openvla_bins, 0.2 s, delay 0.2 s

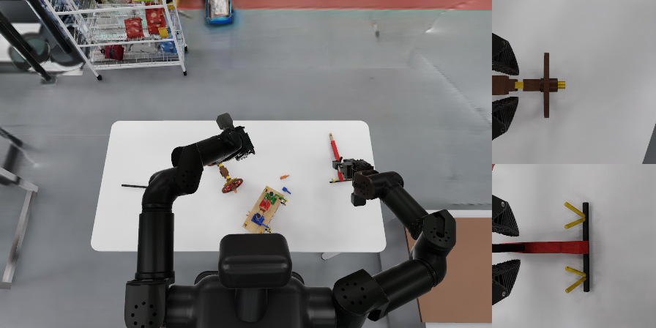R 402 -12 1390, -7 -24 97, -99 11 -4, 29. L -95 -14 1349, -33 26 91, 84 -35 41, 27. Camera 1346, -1 -37 -93

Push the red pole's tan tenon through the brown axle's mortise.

127 127 133 128 128 128 76 128 128 128 128 128 128 76
